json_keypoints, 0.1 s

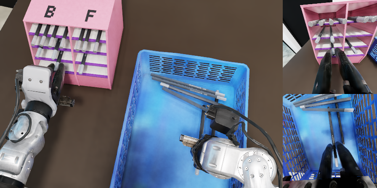R 321 -46 54, 34 14 -93, 6 -99 -13, 7. L 387 284 95, 96 16 -24, 17 -99 0, 6. Camera 77 0 730, 43 14 -89, 30 -95 0
{"right": {"points": [279.7, -62.8, 165.7, 319.9, -32.3, 56.0, 321.6, -59.1, 52.5]}, "left": {"points": [272.4, 265.0, 123.7, 389.5, 271.4, 95.2, 385.1, 297.4, 95.2]}}

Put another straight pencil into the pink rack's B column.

{"right": {"points": [284.4, -48.6, 197.3, 327.3, -14.8, 90.0, 329.3, -34.4, 86.5]}, "left": {"points": [275.8, 265.9, 124.5, 392.2, 275.5, 95.3, 388.8, 295.2, 95.2]}}
